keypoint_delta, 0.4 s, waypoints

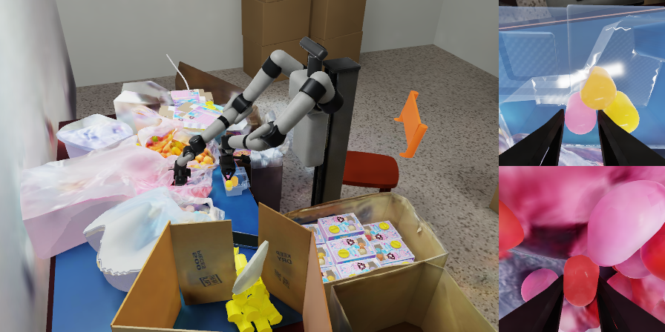R -338 1268 1676, -21 97 -9, -97 -23 -13, 32. L -103 1250 1733, 0 100 0, 20 0 -98, 36. Camera 1296, 0 56 83, 100 0 0

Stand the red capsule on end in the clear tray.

R507418523514495472525503471 L500488499499499505501499496
